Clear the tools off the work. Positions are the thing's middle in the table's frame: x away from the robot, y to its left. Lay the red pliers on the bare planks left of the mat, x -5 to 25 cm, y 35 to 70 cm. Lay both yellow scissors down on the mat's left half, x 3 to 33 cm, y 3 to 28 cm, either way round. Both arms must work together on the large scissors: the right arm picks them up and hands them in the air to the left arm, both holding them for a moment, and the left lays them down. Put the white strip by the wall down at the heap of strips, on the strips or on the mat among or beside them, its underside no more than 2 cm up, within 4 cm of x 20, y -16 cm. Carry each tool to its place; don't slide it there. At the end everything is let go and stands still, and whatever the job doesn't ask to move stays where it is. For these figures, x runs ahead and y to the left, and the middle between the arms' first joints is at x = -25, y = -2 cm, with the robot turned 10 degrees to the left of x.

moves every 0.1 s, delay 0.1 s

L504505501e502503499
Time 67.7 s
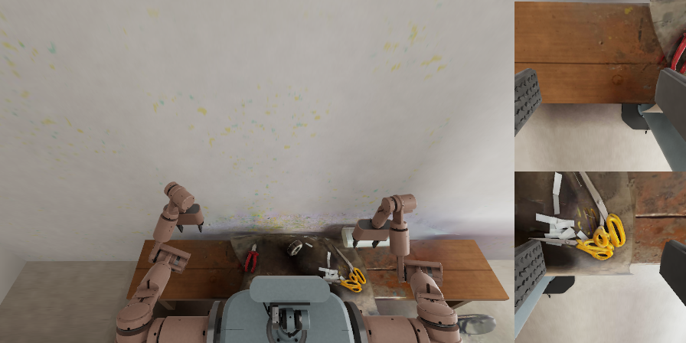C548 R619786383501600499600499498082e637752339 L417768397499600504600501501082e398739353

R498499502 L516520506e508509497
R498500502 L531540510500500500500e516518493
L545558511e524525488
L555572508e530530483
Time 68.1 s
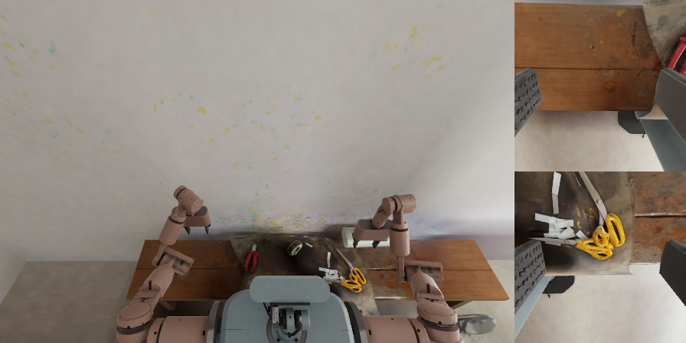C548 R619786383501600499600499498082e637752339 L425780400499600505600501501082e403744350

L562581503501502501500e534533478
L567585496503505501500e536534474
L571583490504507500500e537532470
L571576483505509500500e536528469
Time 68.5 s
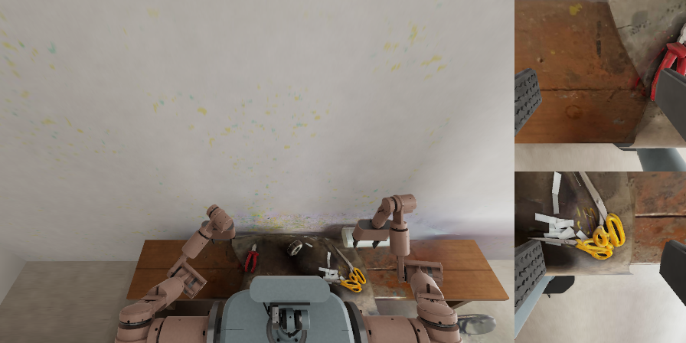C548 R619786383501600499600499498082e637752339 L451814400499600508600501498082e416757341

L568564480506510499500e533523470
L562551478505509498500e528518473
L549535482504508498500e522512480
L531519489503506499500e513507487
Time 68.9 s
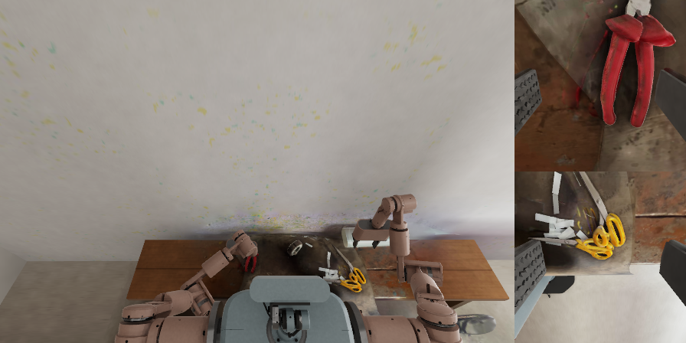C548 R619786383501600499600499498082e637752339 L477839393502599515599500487082e428766330

L513507495502502499500e505503495
L504501500
hold
L501498502
